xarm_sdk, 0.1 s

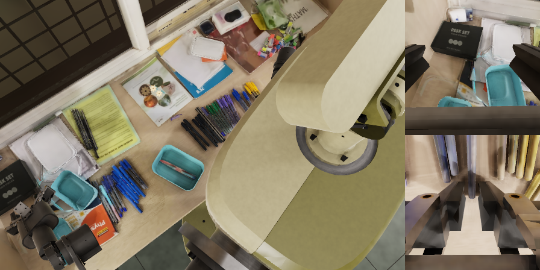R 215 -326 18, 2 1 -100, -41 -91 -1, 14. L 586 402 253, 72 0 -69, -2 -100 -2, 78. Base. Camera 104 186 1287, 19 -24 -95, -79 -61 0
right.set_servo_cartesian([215.5, -326.5, 18.2, -179.2, -0.9, -23.9])
right.set_gripper_position(152)
left.set_servo_cartesian([586.0, 401.8, 252.8, -178.5, -46.3, -2.0])
left.set_gripper_position(850)
base.move(0.0, 0.0, 0.0)

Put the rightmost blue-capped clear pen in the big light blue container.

right.set_servo_cartesian([215.5, -326.5, 17.7, -179.2, -0.9, -24.0])
right.set_gripper_position(242)
left.set_servo_cartesian([586.1, 401.9, 253.0, -178.5, -46.2, -2.1])
